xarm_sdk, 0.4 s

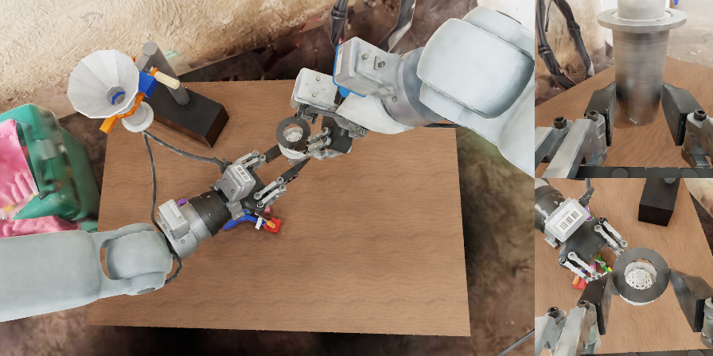R 393 -161 301, 11 58 -81, 99 -16 1, 48. L 395 -157 192, 61 -78 -17, -79 -61 0, 34. Camera 147 -199 967, 26 11 -96, 3 -99 -11
right.set_servo_cartesian([392.5, -160.8, 301.3, 179.1, -35.8, 81.1])
right.set_gripper_position(403)
left.set_servo_cartesian([395.3, -156.5, 192.1, 179.4, -80.1, -51.5])
left.set_gripper_position(284)

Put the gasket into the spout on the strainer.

right.set_servo_cartesian([392.3, -161.3, 290.8, 179.1, -35.8, 81.2])
right.set_gripper_position(342)
left.set_gripper_position(166)
